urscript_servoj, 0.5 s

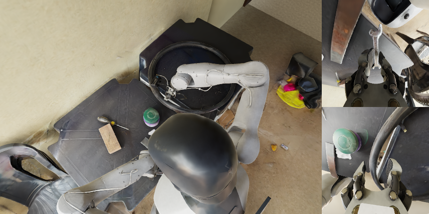R joints -125 36 118 -103 24 8 47, 458 -313 162, 29 13 -95, 39 -92 -1, 62. L joints -2 -65 20 -123 31 -36 -64, 204 43 58, -7 -6 -100, -66 75 1, 11. Camera 59 127 1198, 32 -31 -90, -69 -72 0
servoj([-2.1895, 0.6199, 2.0542, -1.7986, 0.4117, 0.1357, 0.8130]) # right
rq_move(125) # right
servoj([-0.0385, -1.1333, 0.3449, -2.1430, 0.5433, -0.6315, -1.1178]) # left
rq_move(231) # left

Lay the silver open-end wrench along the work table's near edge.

rq_move(121) # right
servoj([-0.1914, -0.9459, 0.5119, -2.1403, 1.1505, -1.0002, -0.5203]) # left
rq_move(255) # left
